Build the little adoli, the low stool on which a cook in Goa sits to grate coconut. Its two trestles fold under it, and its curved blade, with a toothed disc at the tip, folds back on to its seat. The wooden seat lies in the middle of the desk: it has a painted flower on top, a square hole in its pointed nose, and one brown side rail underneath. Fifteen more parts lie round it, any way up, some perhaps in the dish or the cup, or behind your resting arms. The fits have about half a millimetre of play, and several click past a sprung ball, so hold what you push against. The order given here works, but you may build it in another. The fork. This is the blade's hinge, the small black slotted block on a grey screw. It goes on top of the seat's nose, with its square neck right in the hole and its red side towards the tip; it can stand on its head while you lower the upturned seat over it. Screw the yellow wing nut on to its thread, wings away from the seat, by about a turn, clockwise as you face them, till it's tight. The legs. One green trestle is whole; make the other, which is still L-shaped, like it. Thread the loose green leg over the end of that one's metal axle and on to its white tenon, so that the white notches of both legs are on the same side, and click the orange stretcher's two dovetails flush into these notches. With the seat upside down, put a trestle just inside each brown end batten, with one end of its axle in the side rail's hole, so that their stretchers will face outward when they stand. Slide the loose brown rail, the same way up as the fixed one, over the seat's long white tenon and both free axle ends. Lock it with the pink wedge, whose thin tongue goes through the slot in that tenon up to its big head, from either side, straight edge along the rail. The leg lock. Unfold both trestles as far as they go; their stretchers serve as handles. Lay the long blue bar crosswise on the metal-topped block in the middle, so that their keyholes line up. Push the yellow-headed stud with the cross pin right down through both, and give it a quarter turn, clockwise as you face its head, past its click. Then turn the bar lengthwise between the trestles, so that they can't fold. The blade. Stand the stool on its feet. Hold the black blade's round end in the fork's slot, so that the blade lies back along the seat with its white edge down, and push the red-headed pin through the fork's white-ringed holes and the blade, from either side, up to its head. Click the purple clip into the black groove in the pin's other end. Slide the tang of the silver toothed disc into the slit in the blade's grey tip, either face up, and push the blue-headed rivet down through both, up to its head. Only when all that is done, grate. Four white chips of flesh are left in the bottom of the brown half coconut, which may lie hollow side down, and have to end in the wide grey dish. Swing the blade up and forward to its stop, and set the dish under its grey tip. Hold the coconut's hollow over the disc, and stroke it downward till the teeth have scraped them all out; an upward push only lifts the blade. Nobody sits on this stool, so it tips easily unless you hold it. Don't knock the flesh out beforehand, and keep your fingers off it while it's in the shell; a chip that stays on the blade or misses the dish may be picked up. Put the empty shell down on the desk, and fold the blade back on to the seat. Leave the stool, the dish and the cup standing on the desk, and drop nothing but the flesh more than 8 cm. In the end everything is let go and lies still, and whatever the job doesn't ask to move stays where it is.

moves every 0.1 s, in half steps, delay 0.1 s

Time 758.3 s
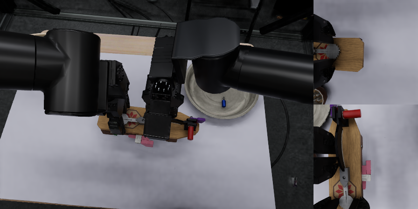C566 R505661314500600500401500513006e580576279 L479661310509600501510498599032e418549276

R502510498
R502510498
R502510498
R502510498
R502510498
R502510498
R502510498
R502510498
R502510498
R502510496
R502510498
R502510498
R502510498
R502510498 L502500500
R502510498 L506500500
R502510498 L506500498
R502510496 L508500498
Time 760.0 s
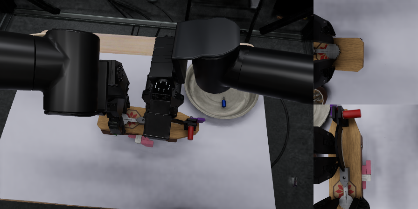C566 R505661314500600500401500513006e581576279 L479661310509600501510498600032e418549276

R502510496 L510498499
R502510498 L510496499500502498490
R502510498 L512496499
R500510498 L514498497
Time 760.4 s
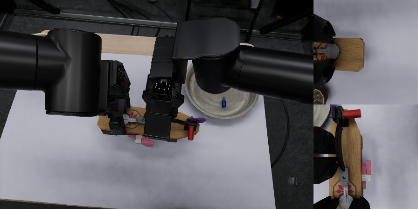C566 R506661314500600500401500513006e581576279 L479661309509600501510498599032e419549276

R500510498 L514498497500502500490
R500510496 L512498499
R500510496 L510498499
R500510496 L508498500
